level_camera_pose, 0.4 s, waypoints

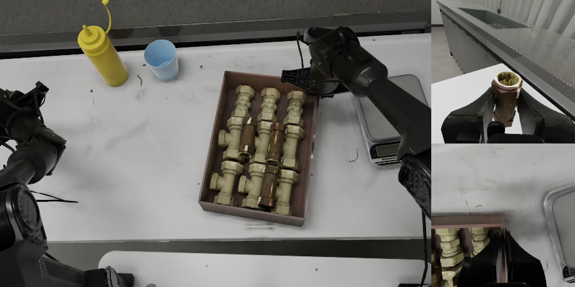R 138 770 404, 3 98 17, 98 0 -19, 4. L -514 693 379, -68 34 65, 65 -12 75, 28. Camera 845, -10 93 36, 99 11 0
R534693351503598517598500481004 L372673345432534565565488575028

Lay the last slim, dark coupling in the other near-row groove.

R534692351503598517598500482000 L413674356480553582587471540000
